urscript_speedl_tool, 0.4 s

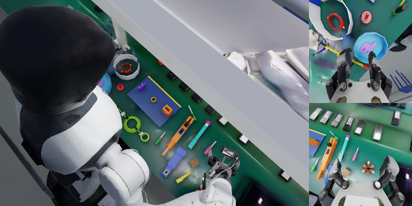R 311 966 106, 34 60 72, 90 0 -43, 120. L -296 992 563, 26 96 -6, -29 2 -96, 47. Camera 1131, 0 94 35, 100 0 0

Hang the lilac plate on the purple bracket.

speedl(in_tool([0.000, 0.000, 0.000, 0.00, 0.00, 0.00]), a=5) # right
rq_move(0) # right
speedl(in_tool([-0.015, 0.081, 0.056, -0.09, -0.46, 0.55]), a=5) # left
rq_move(156) # left
